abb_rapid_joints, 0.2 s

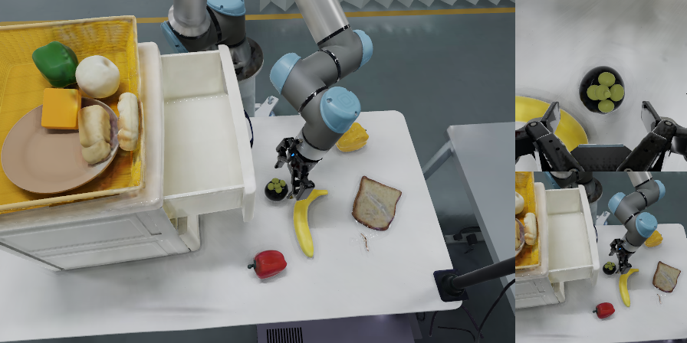R joints 153 -110 -105 -63 75 111, 419 377 79, 16 -24 -96, -73 -68 5, 88. Camera 801 474 862, -43 -19 -88, -42 91 1
MoveAbsJ [152.7,-109.7,-105.5,-63.4,74.8,111.1], vmax, fine, tool0;
g_MoveTo 88.4;

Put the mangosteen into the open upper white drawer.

MoveAbsJ [152.5,-111.1,-106.7,-61.1,74.5,110.3], vmax, fine, tool0;
